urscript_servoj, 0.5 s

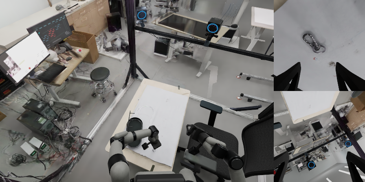R joints 52 67 127 -140 23 -44 -76, 282 -252 501, 79 12 -60, 23 85 47, 89. L joints -49 8 -77 -81 -115 -67 -15, 355 -58 79, 5 -7 -100, 89 45 1, 55. Camera -89 72 1293, 65 1 -76, -2 -100 -2
servoj([0.9135, 1.1736, 2.2098, -2.4481, 0.4062, -0.7641, -1.3231]) # right
rq_move(2) # right
servoj([-0.8590, 0.1365, -1.3514, -1.4185, -2.0000, -1.1777, -0.2614]) # left
rq_move(101) # left

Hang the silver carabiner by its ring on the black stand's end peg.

servoj([-0.8414, 0.0665, -1.4234, -1.2704, -2.0671, -1.0778, -0.1779]) # left
rq_move(100) # left
